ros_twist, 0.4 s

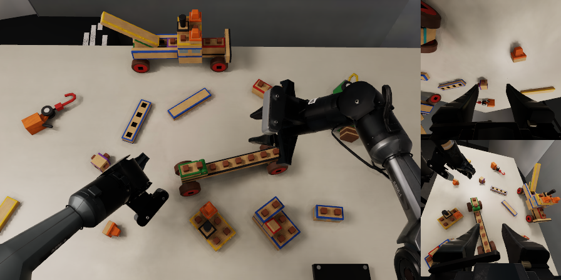R 344 -95 224, 20 65 -73, 98 -10 18, 45. L 255 205 105, 24 32 -92, -79 61 1, 57. Camera 9 5 865, 43 -1 -90, 0 -100 1

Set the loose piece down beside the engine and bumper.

right_twist: {linear: {x: 0.000, y: 0.000, z: 0.000}, angular: {x: 0.00, y: 0.00, z: 0.00}}
right_gripper: {position: 0.046}
left_twist: {linear: {x: 0.160, y: 0.051, z: -0.090}, angular: {x: 0.13, y: -0.09, z: 0.04}}
left_gripper: {position: 0.058}
